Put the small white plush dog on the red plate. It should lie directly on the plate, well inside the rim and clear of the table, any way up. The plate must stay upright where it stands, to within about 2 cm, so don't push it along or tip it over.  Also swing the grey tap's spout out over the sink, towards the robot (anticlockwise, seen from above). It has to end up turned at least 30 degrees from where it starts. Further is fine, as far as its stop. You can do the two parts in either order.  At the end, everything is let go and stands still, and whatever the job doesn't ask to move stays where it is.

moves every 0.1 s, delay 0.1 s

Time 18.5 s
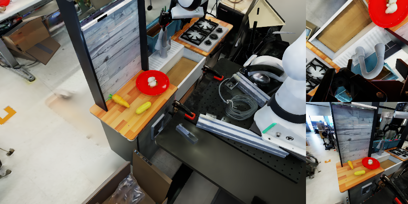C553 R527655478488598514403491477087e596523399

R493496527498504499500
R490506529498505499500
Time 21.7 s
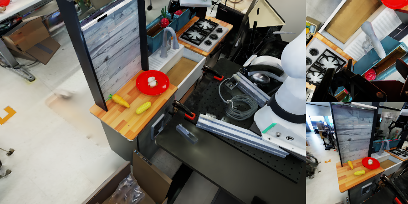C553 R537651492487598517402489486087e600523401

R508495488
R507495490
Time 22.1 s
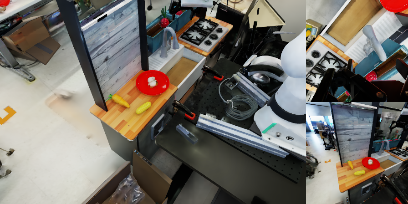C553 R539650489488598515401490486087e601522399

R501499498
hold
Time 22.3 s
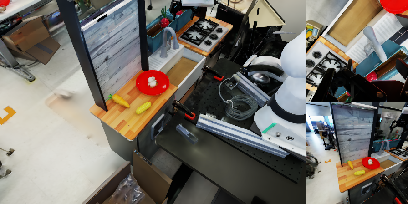C553 R539649488488598515401490486087e601521398

hold
R499501502
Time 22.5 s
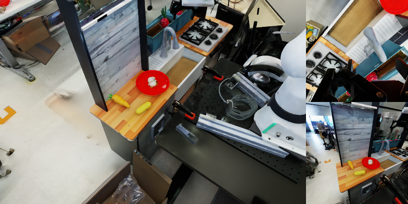C553 R540649488488598515401490486087e601521398

R499501502
R499501502
R499501502
R499501502
R499501502
R499501502
R499501502
R499501502
R499501502
R499501502
R499501502
R499501502
R499501502
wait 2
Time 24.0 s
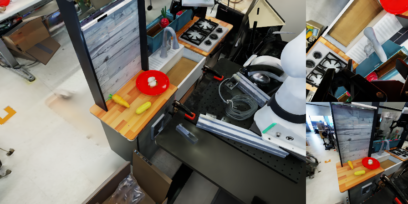C553 R539650488488598515401490486087e601521399

hold
hold
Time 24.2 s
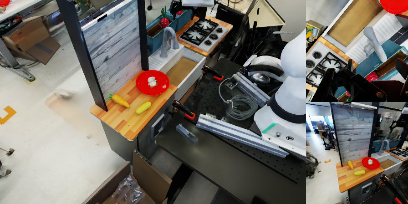C553 R539650489488598515401490486087e601521399

hold
hold
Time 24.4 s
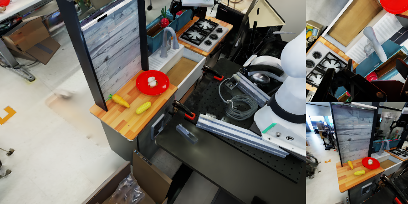C553 R539650489488598515401490486087e601521399

hold
hold
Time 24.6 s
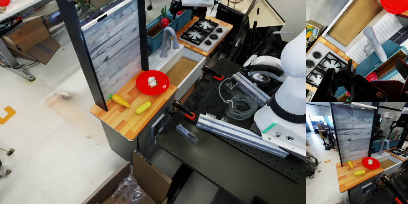C553 R539650489488598515401490486087e601521399

hold
hold
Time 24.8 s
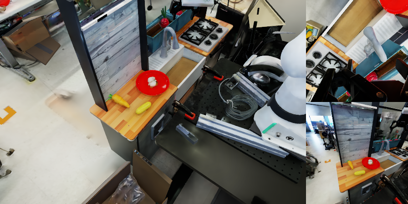C553 R539650489488598515401490486087e601521399

done
